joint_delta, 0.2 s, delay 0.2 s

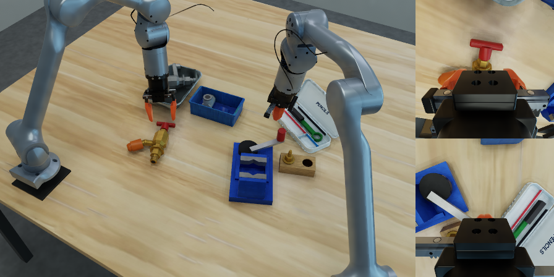R joints 37 129 -114 65 1 -52, 397 -103 111, 12 12 -98, 99 -3 12, 0. L joints -24 122 -89 66 -16 -51, 289 202 69, -27 -19 -94, 47 -88 4, 56. Camera -380 -279 863, 61 30 -74, 45 -89 0

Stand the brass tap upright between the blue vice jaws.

L459514493527518569501
